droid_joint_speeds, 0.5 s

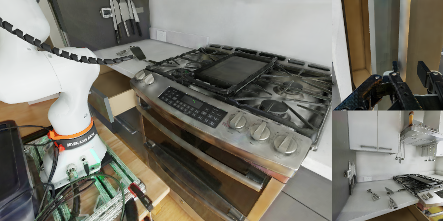R joints 92 38 6 -111 -73 107 57, 138 571 -79, 88 0 -47, -47 0 -88, 33. Camera -56 -513 371, 55 60 -59, 73 -69 -2

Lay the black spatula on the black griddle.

[0.02, -0.08, 0.07, -0.01, 0.07, -0.07, -0.05, 0.62]
